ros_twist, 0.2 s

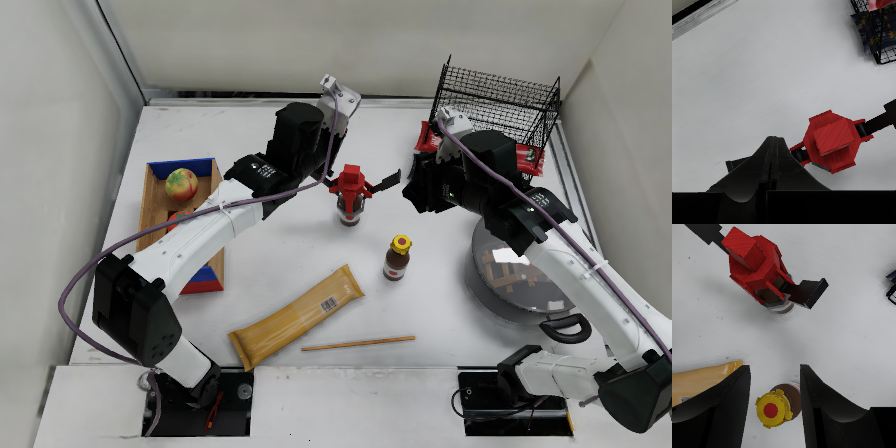R 306 -102 266, 69 49 -53, 47 -86 -20, 32. L 401 51 267, 81 -41 -43, -51 -85 -14, 0. Camera -155 46 951, 49 -1 -87, 0 -100 1

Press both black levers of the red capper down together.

right_twist: {linear: {x: 0.092, y: 0.061, z: -0.020}, angular: {x: -0.36, y: 0.35, z: -0.23}}
right_gripper: {position: 0.021}
left_twist: {linear: {x: 0.041, y: 0.025, z: -0.047}, angular: {x: 0.04, y: 0.51, z: -0.14}}
left_gripper: {position: 0.000}
